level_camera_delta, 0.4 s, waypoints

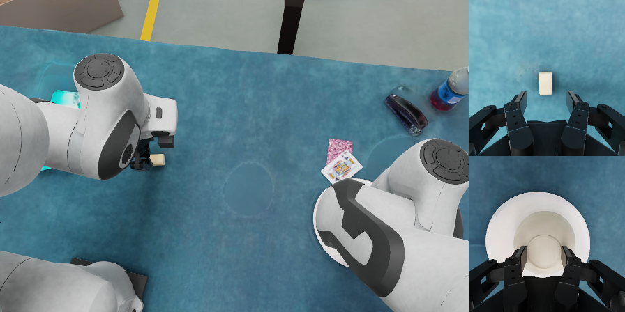R 268 801 132, -1 100 -7, -100 -1 0, 46. L -190 809 289, 0 100 0, 2 0 -100, 54. Camera 891, 0 95 32, 100 0 0

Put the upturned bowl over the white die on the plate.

R511508510500497499460 L502502502500499500501
